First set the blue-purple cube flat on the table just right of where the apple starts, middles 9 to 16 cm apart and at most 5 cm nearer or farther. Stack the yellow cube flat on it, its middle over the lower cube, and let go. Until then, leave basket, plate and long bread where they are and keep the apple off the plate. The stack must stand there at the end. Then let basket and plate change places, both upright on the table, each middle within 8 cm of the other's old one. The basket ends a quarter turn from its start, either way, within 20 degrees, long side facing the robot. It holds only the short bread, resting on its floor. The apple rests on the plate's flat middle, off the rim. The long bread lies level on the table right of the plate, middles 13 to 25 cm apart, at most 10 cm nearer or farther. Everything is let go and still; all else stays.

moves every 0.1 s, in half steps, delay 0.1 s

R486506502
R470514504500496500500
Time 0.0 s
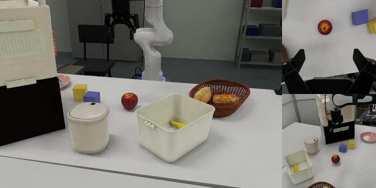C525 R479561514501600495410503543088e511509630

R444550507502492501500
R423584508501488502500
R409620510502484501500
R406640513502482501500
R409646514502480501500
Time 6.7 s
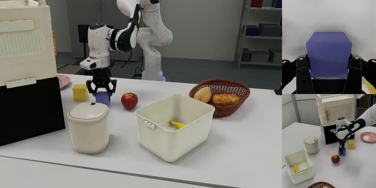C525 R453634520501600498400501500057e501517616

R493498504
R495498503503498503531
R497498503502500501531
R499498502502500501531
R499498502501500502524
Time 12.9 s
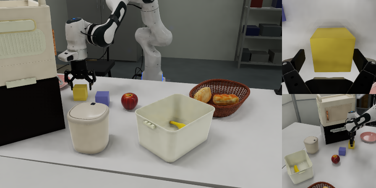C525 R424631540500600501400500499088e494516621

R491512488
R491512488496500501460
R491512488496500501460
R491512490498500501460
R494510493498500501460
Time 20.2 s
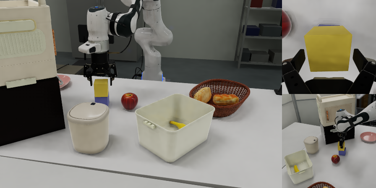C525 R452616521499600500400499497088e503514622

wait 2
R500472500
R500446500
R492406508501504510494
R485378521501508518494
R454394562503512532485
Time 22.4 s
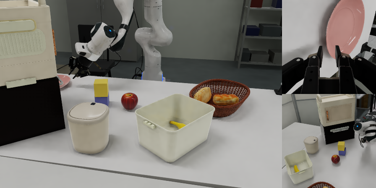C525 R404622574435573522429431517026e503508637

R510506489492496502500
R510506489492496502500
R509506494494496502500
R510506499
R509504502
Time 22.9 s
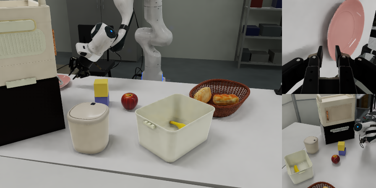C525 R405623573434573519430431518026e503508637

R505502505
R503498503
R501496504
R501494502
R502494501
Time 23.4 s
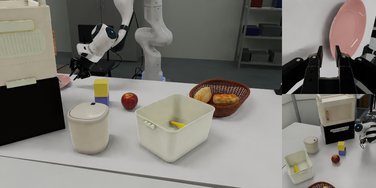C525 R405623573434573518430431519026e503507637

R502496501
hold
hold
hold
hold
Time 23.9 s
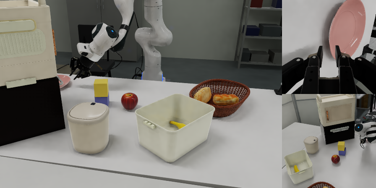C525 R406623573434573518430431519026e503508637

hold
R484514502
R469526506
R455544510
R444558509
R445560504
R448554498
R454544492
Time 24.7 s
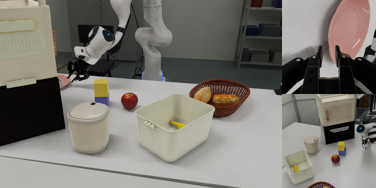C525 R400630577434573518429432518026e499509635

R460534490
R468524488
R474516486
R478510487
R480508487
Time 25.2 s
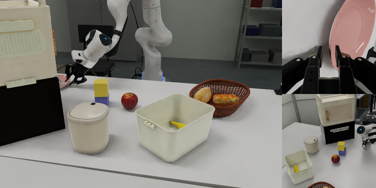C525 R397633577434573518429432517026e497511631

R482508488
R483508490
R485508492499502502474
R490506492501502502474
R494504493501500502475
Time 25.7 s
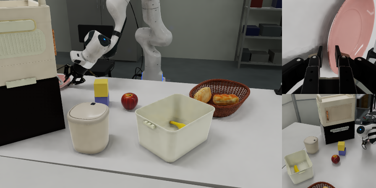C525 R395634577434573518430432519010e496512630

R500500494500500500490
R504500499
R506500500
R506500500
R507502502
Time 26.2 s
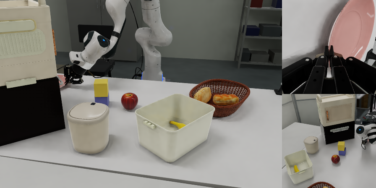C525 R394634575433572518430431518005e495512629

R505502503
R505502503
R505502503
R505502503
R505502503
R505502503
R505500503
R505500503
R505500503
R505502503
R503502503
R503502503
R503502503
R503502503
R503502503
R503502503
R503502503
R507478502
R513454501
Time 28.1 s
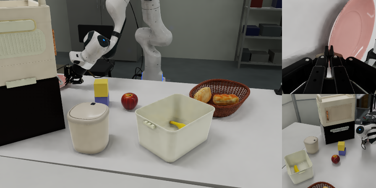C525 R395634576434573518430432519005e497512630

R552434494
R588418487
R627420478503498505496
R653428476503496505496
R664446477503498505496
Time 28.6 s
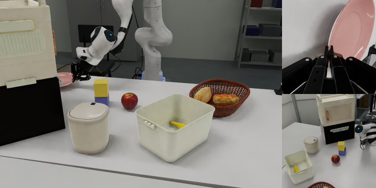C525 R412627572436575518428434519005e503508636

R664460479502500508496
R660468480500500508496
R657472476498500509496
R655474475498502509496
R652472472498502509496
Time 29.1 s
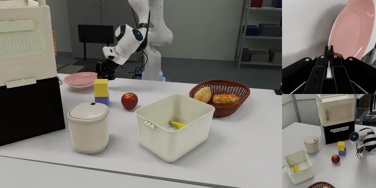C525 R446627568437575518427434517005e513505644

R651472470498502509496
R650472466496502509496
R650476464496502509496
R649478462496502509496
R636482459496502509496
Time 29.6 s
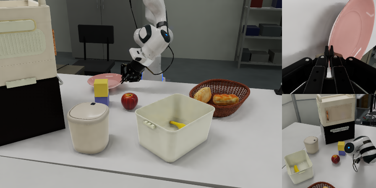C525 R479628564437575519427434517005e519504644

R626486454496502509496
R603496452498502509496
R588506451498502509496
R558518455498504509496
R535526460498504509496
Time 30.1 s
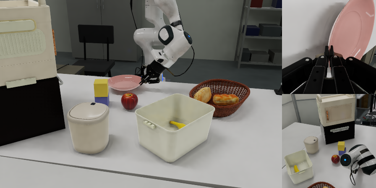C525 R501630562436575517427433517005e523505640

R513524463498504507496
R503520466498504507496
R498506463498502507496
R496500464495502505496
R497498466495500505496
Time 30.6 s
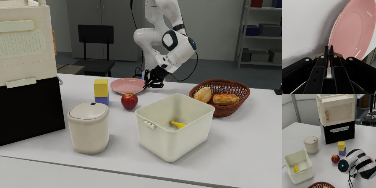C525 R503634561435574520428432517005e523507635

R497496466495500505496
R497496466495500505496
R497496466495500505496
R497496468495500505520
R497498474495498505520
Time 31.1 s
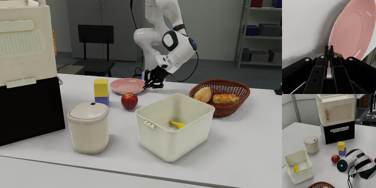C525 R503634559435573519429432518005e523507633

R498498484497498503520
R497496495499498502508
R494494502
R495492503
R495492505
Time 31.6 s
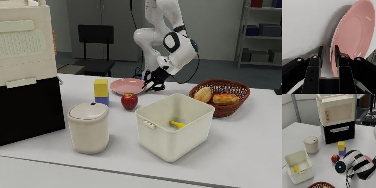C525 R503635557434573518430431519024e523508631

R497492505
R497492505
R497494505
R498494507
R498496507
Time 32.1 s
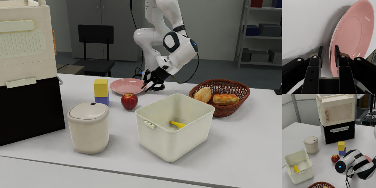C525 R503634556434573518430431519024e523508631

R500498506
R500498506
R499500504
hold
hold
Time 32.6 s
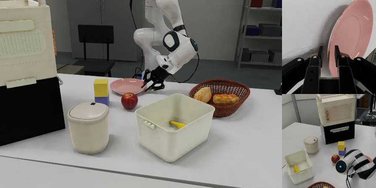C525 R503634557433572518430431519024e523507632

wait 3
R517482495499500498500
R534464489499502496500
R548442485497504490500
R559430482496508485500
R588428466491514473510
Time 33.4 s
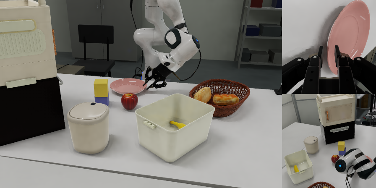C525 R508627555436575517428434521024e524506635

R614430453487518466510
R643440437485520459517
R660450426483522453508
R669462419483524451514
R672468415483524451507
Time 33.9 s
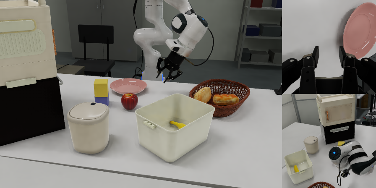C525 R530616546456589513418455535041e525505639

R676480407480524449514
R679488402480526449508
R677502403481528451514
R674510401483530451507
R644532418488526462508
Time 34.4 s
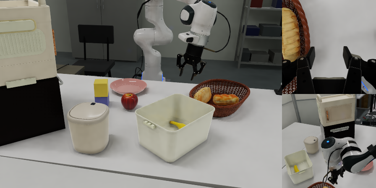C525 R562610530488599502414489550062e527507634

R614550432492520469500
R574548453497516480500
R547536469501512487500
R531520477502512491500
R526510481502510491500
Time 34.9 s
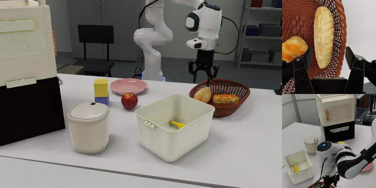C525 R571615525495600499415496553064e528509628

R524506483500510492500
R525508485500508494500
R519510487501508496500
R514510490501504498500
R506506492
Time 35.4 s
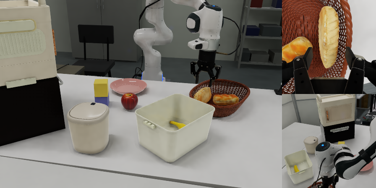C525 R574616523498600500417499556064e528510626

R501502496
hold
R496496501
R497496503
R497498505
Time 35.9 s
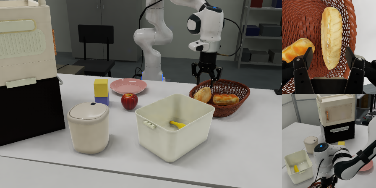C525 R574616522499600500418499557064e528511625

R497498505
R497498505
R497498505
R497498505
R497498505
R497498505
R497498505
R497498505
R497498505
R497500505
R497500505
R497502503
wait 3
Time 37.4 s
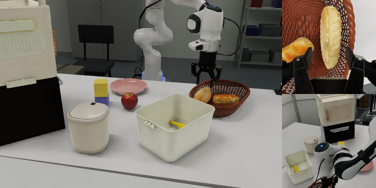C525 R574616523498600500418499557064e528510625

hold
R502522501
R505546503
R504560501
R507570496
R506564490
R505554486
R503540487
